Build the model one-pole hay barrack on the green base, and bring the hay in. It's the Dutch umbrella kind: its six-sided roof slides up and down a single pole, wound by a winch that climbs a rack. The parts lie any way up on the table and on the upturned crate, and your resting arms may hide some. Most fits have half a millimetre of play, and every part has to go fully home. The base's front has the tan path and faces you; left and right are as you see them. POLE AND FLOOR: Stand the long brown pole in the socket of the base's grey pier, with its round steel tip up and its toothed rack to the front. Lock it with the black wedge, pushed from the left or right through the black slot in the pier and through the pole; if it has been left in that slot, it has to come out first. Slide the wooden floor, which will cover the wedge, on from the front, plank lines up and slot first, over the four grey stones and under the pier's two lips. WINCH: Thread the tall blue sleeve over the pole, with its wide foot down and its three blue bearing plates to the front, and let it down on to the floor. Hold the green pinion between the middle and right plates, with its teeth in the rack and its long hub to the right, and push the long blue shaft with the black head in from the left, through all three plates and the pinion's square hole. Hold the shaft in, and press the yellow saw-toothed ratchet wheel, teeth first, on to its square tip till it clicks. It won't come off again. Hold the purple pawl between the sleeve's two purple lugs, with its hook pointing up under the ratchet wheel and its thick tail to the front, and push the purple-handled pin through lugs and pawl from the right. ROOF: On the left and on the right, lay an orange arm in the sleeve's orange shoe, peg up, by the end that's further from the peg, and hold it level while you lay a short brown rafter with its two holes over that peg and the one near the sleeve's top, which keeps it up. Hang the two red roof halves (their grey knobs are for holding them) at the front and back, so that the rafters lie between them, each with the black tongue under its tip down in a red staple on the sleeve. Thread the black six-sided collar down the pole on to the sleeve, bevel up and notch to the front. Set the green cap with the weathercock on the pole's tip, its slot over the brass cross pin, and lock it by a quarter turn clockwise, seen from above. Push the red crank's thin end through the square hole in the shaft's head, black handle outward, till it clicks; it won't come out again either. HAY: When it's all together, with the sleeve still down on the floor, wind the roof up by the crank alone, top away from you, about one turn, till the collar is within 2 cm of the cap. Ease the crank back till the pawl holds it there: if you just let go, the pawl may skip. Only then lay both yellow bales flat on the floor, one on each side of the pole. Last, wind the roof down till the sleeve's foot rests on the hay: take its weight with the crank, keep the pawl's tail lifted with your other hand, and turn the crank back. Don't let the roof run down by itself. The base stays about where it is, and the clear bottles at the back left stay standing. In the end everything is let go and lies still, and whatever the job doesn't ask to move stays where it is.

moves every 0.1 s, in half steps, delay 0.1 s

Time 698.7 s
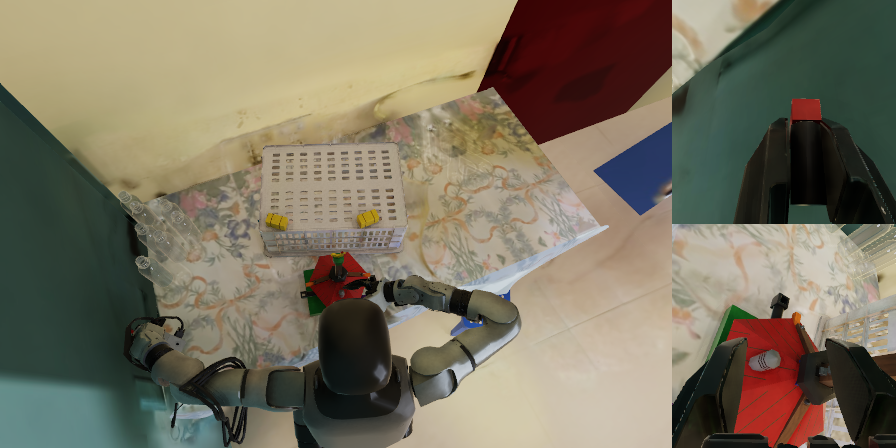C564 R506744317417556507467442575043e583699294 L373764295452586514468498405015e428704265

L501496504
L498492508
L498494506
L498494506
L498494506
L498494506
L496494505
L496494505
L497494503
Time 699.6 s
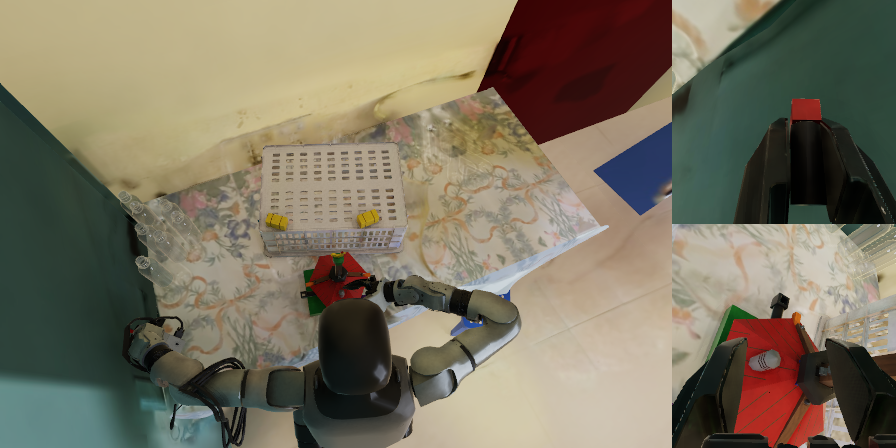C564 R506744317417556507467442575043e583699294 L374764296452586516467499405015e428704265

L498496499
L497496501
L498494506
L496494505
L500496508504498499490e499500502
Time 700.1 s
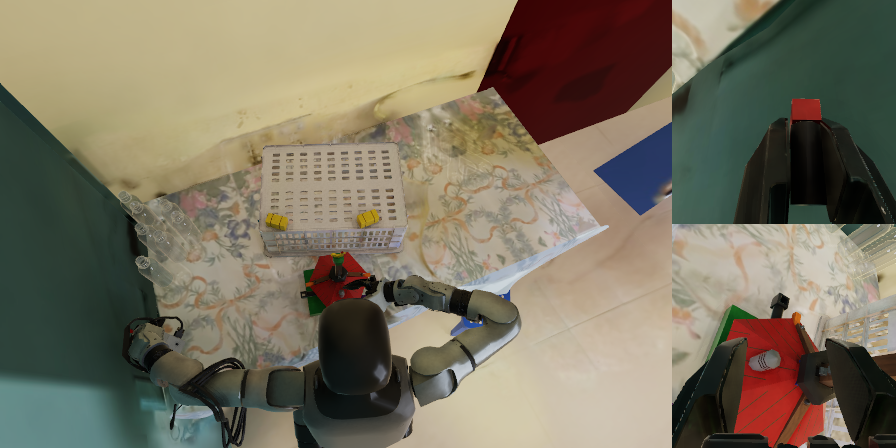C564 R506744317417556507467442575043e583699294 L374764295452587515467498406015e428704265

L507500517508498496490e499502502
L522508530513498491490e499504502
L537514549519496485490e501506503
L552516568525494479490e501508504
L566518577529490473490e502510507
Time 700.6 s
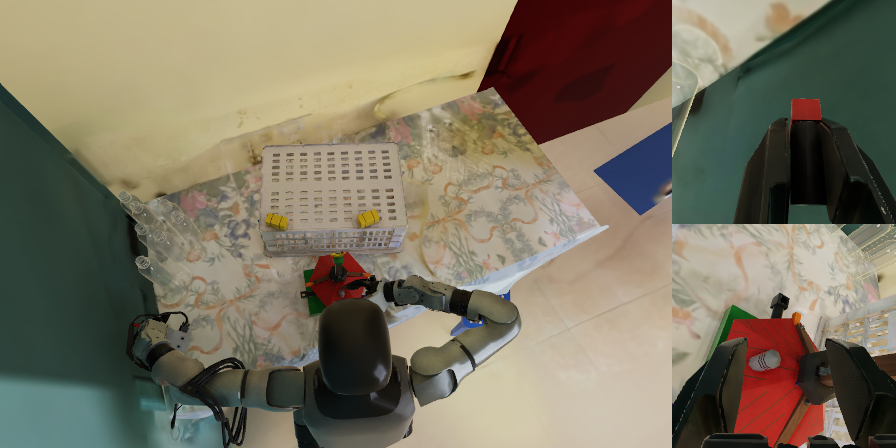C564 R506744317417556507467442575043e583699294 L379766303458588523469510405015e428705265

L581520577530490465490e500510506
L595520584529488459490e502512507
L610518584527486452490e501514509
L623512582525484445490e501514509
L637506578521484439490e503514509
